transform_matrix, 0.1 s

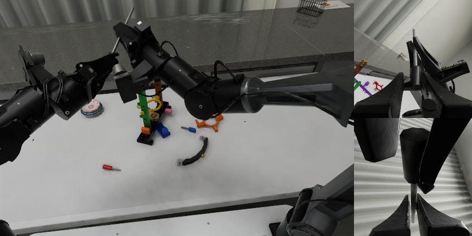R 301 44 377, 70 63 34, -41 -4 91, 5. L 234 73 344, 77 -63 11, -50 -49 71, 25. Camera -172 -31 582, 72 -4 -70, -9 -99 -4
right matrix: -0.588 -0.409 0.698 0.301 0.776 -0.044 0.629 0.044 -0.227 0.912 0.343 0.377; gripper: 0.005
left matrix: 0.394 -0.504 0.769 0.234 0.599 -0.493 -0.631 0.073 0.697 0.709 0.108 0.344; gripper: 0.025

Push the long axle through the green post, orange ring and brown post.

right matrix: -0.587 -0.405 0.701 0.301 0.778 -0.044 0.626 0.044 -0.223 0.913 0.341 0.377; gripper: 0.000
left matrix: 0.393 -0.505 0.768 0.233 0.600 -0.493 -0.630 0.073 0.697 0.709 0.109 0.345; gripper: 0.000
